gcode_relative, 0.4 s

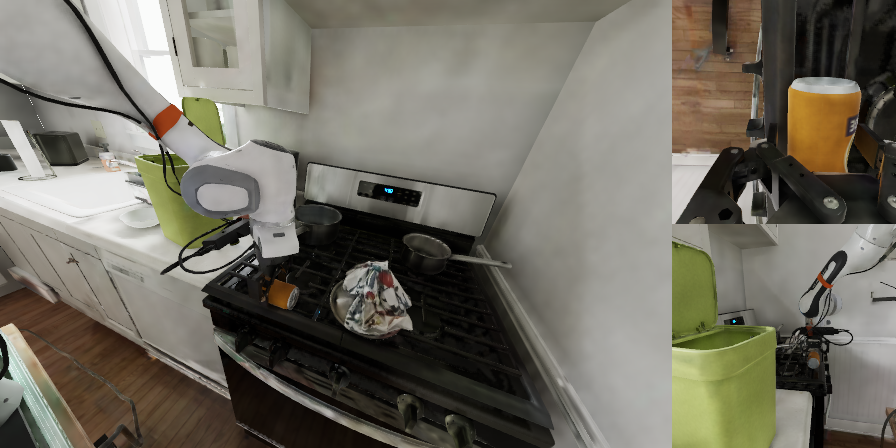R 414 -316 52, 0 3 -100, 99 16 1, 74. Camera 139 -589 438, 82 37 -44, 46 -88 10

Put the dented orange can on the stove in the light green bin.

G91 G1 X0.1 Y0.0 Z-0.3 A0.1 B0.0 C0.2 S17.2
